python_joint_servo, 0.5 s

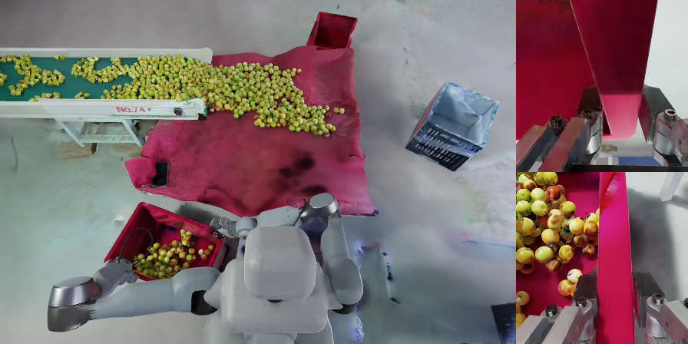R joints 5 86 -80 92 83 -23 24, 341 295 265, 20 65 -73, 96 -29 0, 23. L joints 35 20 63 -101 37 16 17, 166 749 277, 26 52 -81, -90 44 -1, 23. Camera -103 44 1624, 51 0 -86, 0 -100 0
right.servo_j([0.092, 1.501, -1.399, 1.604, 1.448, -0.402, 0.414])
right.gripper.move(0.023)
left.servo_j([0.605, 0.357, 1.100, -1.760, 0.642, 0.273, 0.301])
left.gripper.move(0.023)

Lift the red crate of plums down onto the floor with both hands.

right.servo_j([0.051, 1.502, -1.403, 1.592, 1.383, -0.397, 0.399])
right.gripper.move(0.000)
left.servo_j([0.657, 0.323, 1.088, -1.737, 0.626, 0.301, 0.288])
left.gripper.move(0.000)
